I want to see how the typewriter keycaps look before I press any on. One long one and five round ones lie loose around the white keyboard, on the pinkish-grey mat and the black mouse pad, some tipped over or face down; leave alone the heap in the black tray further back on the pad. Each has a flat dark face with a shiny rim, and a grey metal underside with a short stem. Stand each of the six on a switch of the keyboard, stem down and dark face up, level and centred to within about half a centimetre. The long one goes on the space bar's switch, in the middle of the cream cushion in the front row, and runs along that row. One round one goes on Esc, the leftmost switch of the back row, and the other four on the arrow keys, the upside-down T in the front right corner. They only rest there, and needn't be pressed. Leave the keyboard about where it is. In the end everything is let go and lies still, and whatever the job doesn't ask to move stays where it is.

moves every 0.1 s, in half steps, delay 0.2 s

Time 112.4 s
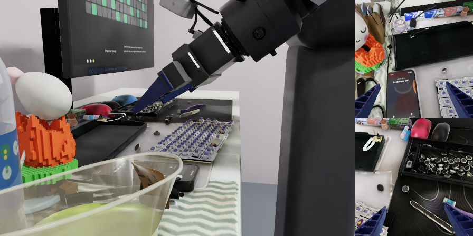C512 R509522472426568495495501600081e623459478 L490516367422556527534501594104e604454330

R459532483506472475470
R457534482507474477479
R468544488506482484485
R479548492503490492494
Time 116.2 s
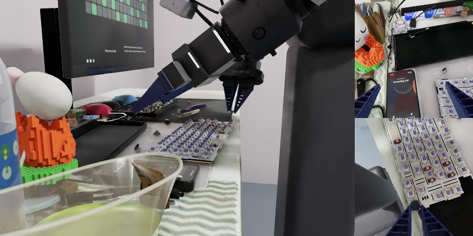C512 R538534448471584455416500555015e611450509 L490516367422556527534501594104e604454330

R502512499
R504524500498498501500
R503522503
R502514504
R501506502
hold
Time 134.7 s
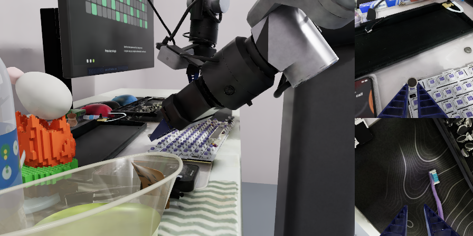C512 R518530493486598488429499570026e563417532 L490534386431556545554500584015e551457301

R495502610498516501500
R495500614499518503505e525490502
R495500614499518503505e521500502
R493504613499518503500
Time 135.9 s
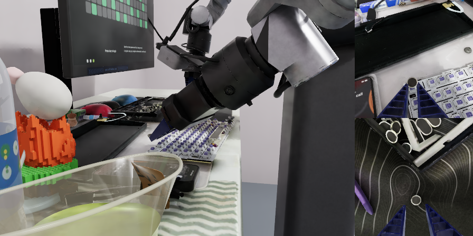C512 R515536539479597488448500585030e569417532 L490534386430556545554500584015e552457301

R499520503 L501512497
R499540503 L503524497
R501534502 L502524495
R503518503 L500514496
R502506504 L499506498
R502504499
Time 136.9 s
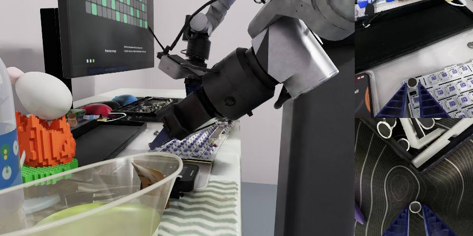C512 R515542540479597487448500585018e568422532 L490538386430556544554500584023e553459303

hold
hold
R503476501502500499505 L501474502497502499500
R503454501 L500446504
R506450464500490500500 L497454541484512485500
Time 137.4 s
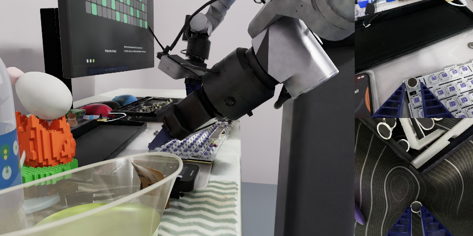C512 R514542540479597487448500585015e568422532 L490538386430556544554500584026e553459303

R514460425498484501500 L501480574471524469500
R520478400498480501500 L495482599466532465500
R524492394497478499500 L497486605464534464500e350532604
R523496388497478499500 L496486605461536463500e357526634
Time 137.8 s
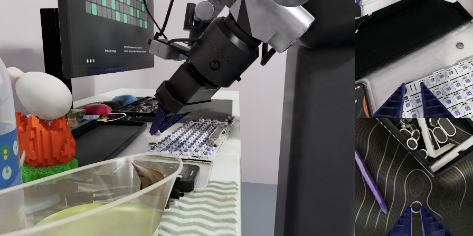C512 R517533531480597487442499582015e571412533 L491533393444572540561503579026e537458306

R522496393498478501500 L489486600462534465500e370512654
R523496393497476499500e507514501 L480490595462530469505
R526496393497478499500e504524500 L481498588462528469505
R522494391498480501500 L482518557476516480500
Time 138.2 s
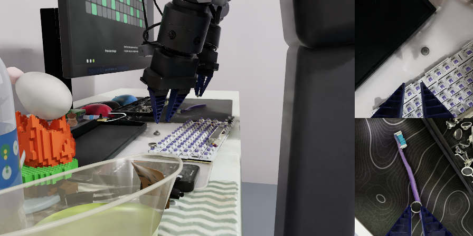C512 R522532510483597484430499571015e571411533 L493532413478594526580502560027e511462331

R525496392498478501500 L482536528488504492500
R522496391497478499500 L498530505493502494500
R523496393497478499500 L499508503
R522494393498478501500
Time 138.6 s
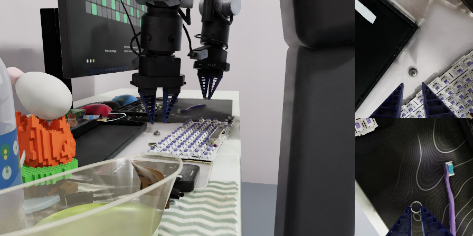C512 R527531488486597482420499560015e570418532 L491536423492599513587500550031e502461353

R526494393498478501500
R525494392497478499500
R524496394499478498500e473594464
R522498395498478501500e472598453
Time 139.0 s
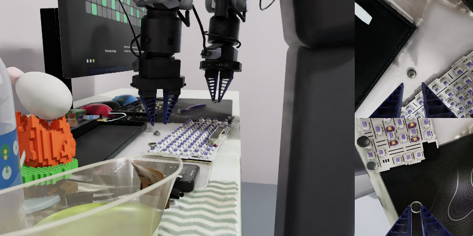C512 R532531467489597479411500547015e565431529 L491537424493599513587500550031e502461354

R524498394498480501500
R518518430499486498500
R508534461497492499500
R502526490
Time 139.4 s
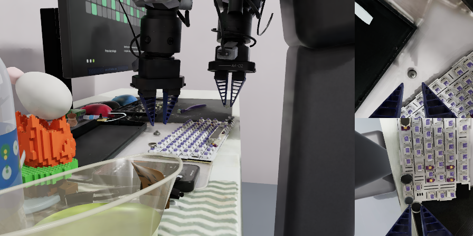C512 R536531446492597478406500533015e559449520 L491537424493599513587500550031e502461354

R505508496
hold
hold
R503512501 L499520503
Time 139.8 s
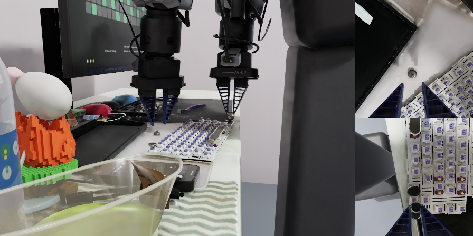C512 R537535443493597477405500531015e558453517 L491537424493599513587500550031e502461354

R504524500 L497542503
R505522502 L505538498
R503512501 L506522495
R500506500 L504510500
L506506499
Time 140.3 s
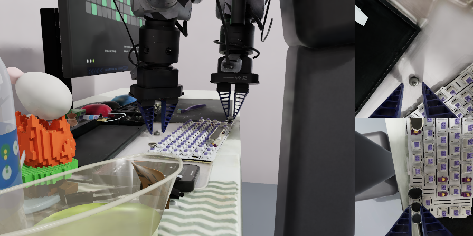C512 R537538444493597477405500531015e559454517 L490542424493599513587500550031e503462354

R500500500500500500514 L506506499500500500479
R500500500500500500512 L506506499500500500479
R500500500500500500507 L507506497500500500489
L507506497499500498495
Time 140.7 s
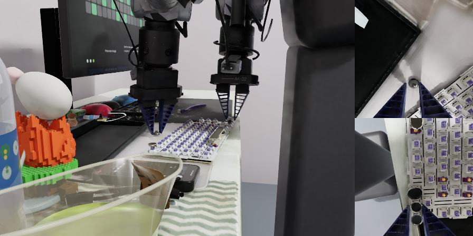C512 R537539444493597477405500531022e559454517 L489542424492599513587500550019e503462354

L507506497499500498495
L507506497497500499495
R500472500 L507480497499500498505
R500446500499502498500 L507456497
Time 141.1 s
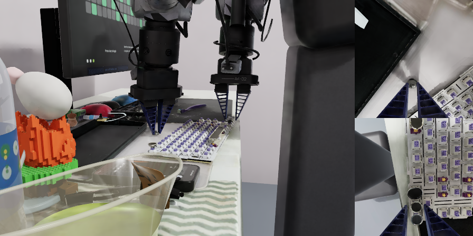C512 R537539444493597477405500531026e559454517 L489542424492599514587500550015e503462354

R485442500485516483500 L509428509522500496500
R477450502474528468500 L515412519543500493500
R459458512476534467500 L524420518553500491500
R464464512475534465500 L528428522559500489500
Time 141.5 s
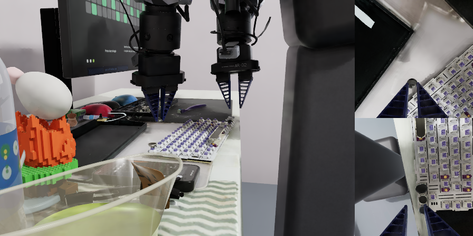C512 R539529443503595470408514537026e557449520 L492532425495597523586493550015e503461347

R462468513474534463500 L528434518560500488500e564514400
R464468512474534463500 L526434519559498489500e572512412
R464468512474536463500 L525434517558496487500
R468468512474536462500e510512498 L523434516558498487500
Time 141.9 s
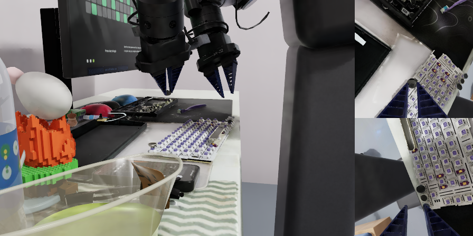C512 R534521443520583449428548550026e557440525 L497517430503579562585466540015e512461326

R471470513475534461500e510522493 L521438512556498488500
R471468509474534462500 L521440512556496488500
R471468509474534462500 L521440512556496488500
R473470508473534460500 L520440515557496485500
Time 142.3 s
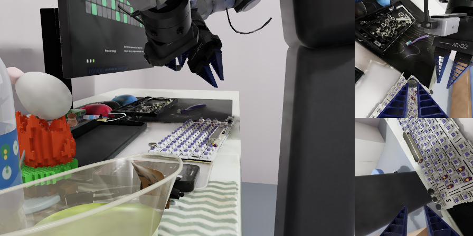C512 R528514445526564428459575552026e558442524 L503502434509544589581445519015e526463315

R473468508473534460500 L514452511544498486500
R474468510473534460500 L510464507533498489500
R474468510473534460500 L503480503518498496500e542528529
R475470507473532460500 Le529518520
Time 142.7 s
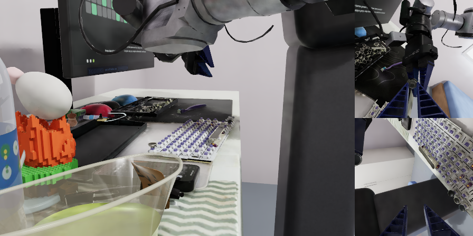C512 R523506446522539411496592539026e559447522 L507490437511508599576435497015e539470317

R473468508473532460500
R474468510473534460500
R476468509473534460505
R477468506473532460505
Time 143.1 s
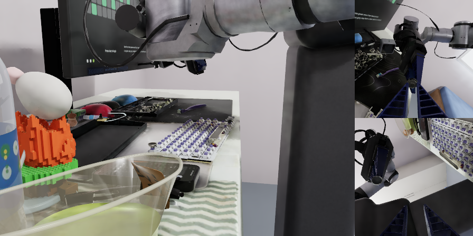C512 R518499447507515401531594516026e561452519 L508489437510503599575434494015e544473321

R475466503471532461500 Le512508512
R472466497471532461500e554522488 Le515510513
R480476476481520473500e544522486
R482482460491510489500
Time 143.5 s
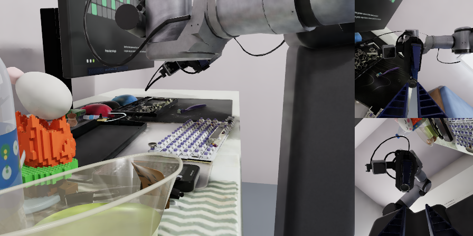C512 R512492448484495401558580487030e568455518 L508489437510503599575434494015e545474322

R489486472497504497500
R498492490
hold
R497498503
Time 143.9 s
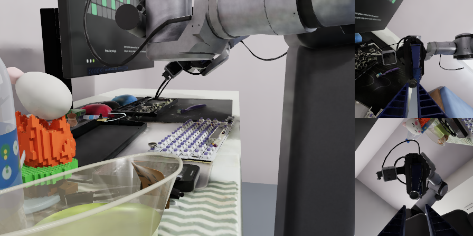C512 R510489442476491403564574477030e573458516 L508489437510503599575434494015e546474322

R497498503
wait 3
R494498483
R490498463498500501500
R493496461
